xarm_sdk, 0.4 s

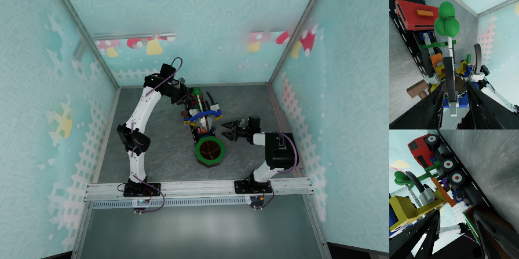R 321 -166 83, 37 88 -32, -47 -12 -87, 60. L 405 27 268, 16 -69 -71, -1 -72 69, 36. Camera -148 6 953, 48 0 -88, -2 -100 -1
right.set_servo_cartesian([321.4, -165.5, 83.0, -109.9, 21.5, -30.2])
right.set_gripper_position(550)
left.set_servo_cartesian([405.4, 27.3, 267.6, 135.7, -6.8, 6.0])
left.set_gripper_position(330)

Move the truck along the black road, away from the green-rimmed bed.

right.set_servo_cartesian([324.3, -165.5, 83.8, -110.0, 21.0, -31.2])
left.set_servo_cartesian([401.9, 60.9, 280.1, 135.4, -5.7, 3.0])
left.set_gripper_position(340)
